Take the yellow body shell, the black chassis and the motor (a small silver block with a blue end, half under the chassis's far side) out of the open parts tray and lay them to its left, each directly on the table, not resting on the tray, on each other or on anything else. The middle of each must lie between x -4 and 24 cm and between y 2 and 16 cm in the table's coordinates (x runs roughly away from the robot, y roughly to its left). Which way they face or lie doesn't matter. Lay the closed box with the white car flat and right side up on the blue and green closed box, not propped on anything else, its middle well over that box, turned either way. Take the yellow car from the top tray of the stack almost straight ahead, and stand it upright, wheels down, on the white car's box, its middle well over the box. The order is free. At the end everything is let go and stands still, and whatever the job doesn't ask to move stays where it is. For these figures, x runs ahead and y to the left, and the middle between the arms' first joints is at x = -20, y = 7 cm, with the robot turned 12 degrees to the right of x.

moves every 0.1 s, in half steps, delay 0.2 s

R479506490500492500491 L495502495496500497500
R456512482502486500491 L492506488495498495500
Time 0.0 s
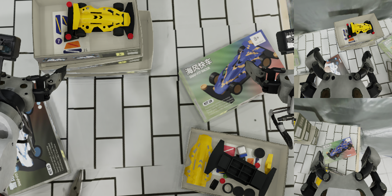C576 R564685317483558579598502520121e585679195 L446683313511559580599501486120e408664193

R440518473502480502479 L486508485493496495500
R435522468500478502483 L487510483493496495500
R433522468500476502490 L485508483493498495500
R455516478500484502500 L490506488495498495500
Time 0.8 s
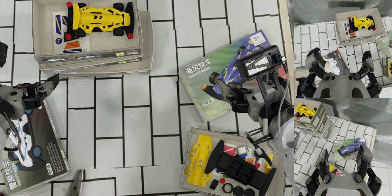C576 R544689309464556575591503542086e586678189 L442685308514565574599492489120e407663189

R455518478500484500483 L486508485495496495500
R442520473502480500483 L485510481491496492500
R433524468500478502490 L483512479489496492500
R454518475500484500500 L488506486493498495500
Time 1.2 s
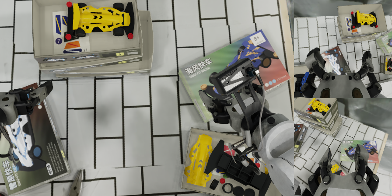C576 R533692304453554570584503554069e587677188 L440687305515569571599486492120e407663187

R455516478500484500483 L486508485493498495500
R444520472502480500483 L485512483491496492500
R432522470502478502490 L481516480489496492500
R453516479500484502500 L486512485493498495500
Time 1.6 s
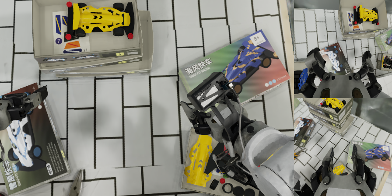C576 R522696299444553563576503565052e587677187 L437689301518572567598481494120e407662185

R455514480500484500482 L486512487493496495500
R443514476502480500482 L487516483491496492500
R432520470502476502489 L483518483490496490500
R453514481502484502500 L486514487493496495500
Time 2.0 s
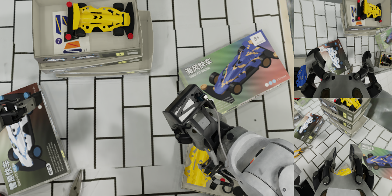C576 R511699294436552556567503574035e586678189 L435691298520575563597476498120e407662183

R454514484502484500483 L486514487493496495500
R440518481502480500483 L489516484491496492500
R431522478502478502490 L483520483489496492500
R452514485502484502500 L488514488491498494500
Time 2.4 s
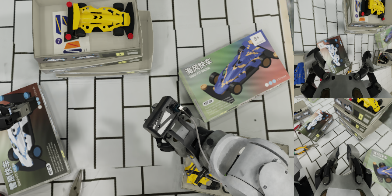C576 R500702289428551547556503583018e585678192 L432694296523577559596470501120e407661182

R453516490502484500487 L486520485493498495500e489490492
R441522491502482500487 L485526481493496493500e488488486
R431526490502478500500 L478534476489496494500
R452518494502484500500 L485524483493498495500
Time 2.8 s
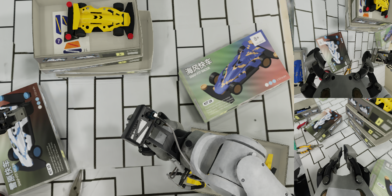C576 R488706286422550538545502589002e582680197 L430697293526579555594466505120e406661181

R454518498502488500500 L484524487493496495492
R441526500502486500500 L485532483491496492492
R429528498502484502500 L483536481491496492495
R453520500500490500500 L488526486493496495500
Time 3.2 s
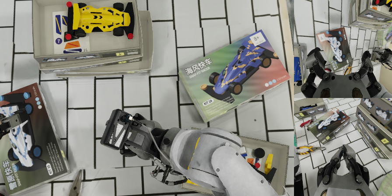C576 R477711285418549529534501594000e577680203 L427703289529581551592462509116e406660179

R457520502500490500500 L492522490494498497500e490492498
R452524506502488500500 L494520491494498497500e490492498
R452522506502490500500 L492522488494498497500
R462518506500492500500 L495518491495500495500
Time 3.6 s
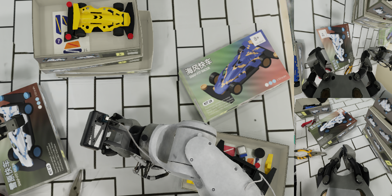C576 R466716285415548522526501597000e571680210 L425708287531582548590459512113e406659178

R471514503500492500500 L495516493
R483508503 L496508497
R485506503 L498506498498498500500
R483508503500496500500 L498508498
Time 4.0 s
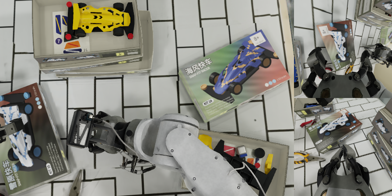C576 R459719285414547518521501598000e567679215 L424711285533583546589457513113e405659178

R484508501 L498508498
R487506504502496500500 L498508498498500498500
R487506502 L498506498
R487506502500496500500 L498506498
